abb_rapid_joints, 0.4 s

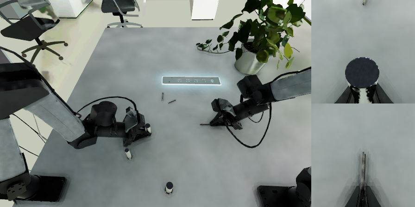R joints 14 105 45 -20 -45 -75, 261 -213 13, -5 71 -70, 100 6 -1, 6. L joints -49 113 27 56 24 13, 210 53 22, 21 -87 -45, -97 -24 0, 19. Camera -80 -10 565, 62 5 -78, 5 -100 -3
T_ROB_R: MoveAbsJ [13.8,105.4,45.2,-19.7,-44.5,-75.1], vmax, fine, tool0;
T_ROB_R: g_MoveTo 6.0;
T_ROB_L: MoveAbsJ [-48.8,113.4,27.5,56.2,24.5,12.8], vmax, fine, tool0;
T_ROB_L: g_MoveTo 19.3;

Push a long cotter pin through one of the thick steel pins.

T_ROB_R: MoveAbsJ [23.2,91.1,30.3,0.3,-41.1,-48.9], vmax, fine, tool0;
T_ROB_R: g_MoveTo 0.0;
T_ROB_L: MoveAbsJ [-47.2,113.0,39.8,40.6,35.9,20.5], vmax, fine, tool0;
T_ROB_L: g_MoveTo 0.0;
